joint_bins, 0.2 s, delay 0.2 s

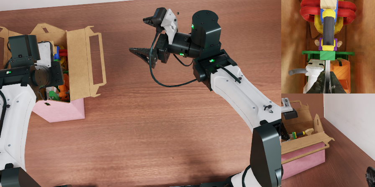R joints 15 98 66 16 -48 -10, 426 2 280, 42 89 -19, 90 -43 -2, 96. L joints 5 88 70 -44 1 0, 376 278 175, 45 2 -89, 7 -100 1, 4. Camera 38 20 909, 33 -1 -94, -7 -100 -1

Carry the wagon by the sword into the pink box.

128 128 128 128 128 128 254 128 128 124 132 128 128 0
